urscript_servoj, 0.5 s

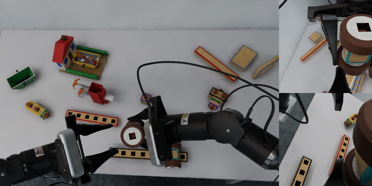R joints 48 74 -58 51 38 -99, 168 39 271, 11 84 -53, 86 19 48, 51. L joints -20 37 -37 -60 51 97, 135 93 308, 38 -85 -35, -86 -19 -48, 51. Camera 1 -6 849, 41 6 -91, 1 -100 -6
servoj([0.8292, 1.2922, -1.0167, 0.8941, 0.6681, -1.7224]) # right
rq_move(125) # right
servoj([-0.3427, 0.6502, -0.6449, -1.0490, 0.8873, 1.6926]) # left
rq_move(125) # left

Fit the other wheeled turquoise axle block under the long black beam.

servoj([0.8320, 1.2890, -1.0168, 0.8962, 0.6651, -1.7254]) # right
rq_move(232) # right
servoj([-0.4702, 0.6941, -0.6309, -1.0450, 0.7621, 1.6670]) # left
rq_move(128) # left
